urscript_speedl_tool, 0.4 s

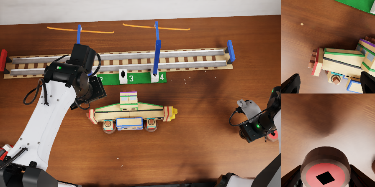R 384 831 183, -2 100 -2, 92 2 38, 51. L -172 724 280, -1 99 17, 93 -5 37, 70. Camera 899, 0 93 37, 100 0 0

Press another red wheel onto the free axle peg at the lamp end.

speedl(in_tool([0.106, -0.052, -0.038, 0.00, -0.01, -0.25]), a=5) # right
rq_move(229) # right
speedl(in_tool([0.000, 0.000, 0.000, 0.00, 0.00, 0.00]), a=5) # left
rq_move(65) # left
